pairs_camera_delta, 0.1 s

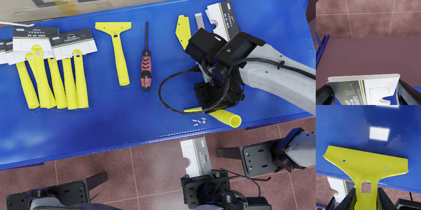R 131 7 749, -9 45 89, 95 -23 22, 22. L 111 186 775, -7 -20 98, -99 17 -3, 67. Camera 799, 0 -15 -99

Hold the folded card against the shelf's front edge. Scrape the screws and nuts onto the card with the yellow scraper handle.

R: grip=-22 | L: position x=+7 y=-3 z=+0 rotation rx=+0.0 ry=-0.4 rz=+0.6 grip=-40
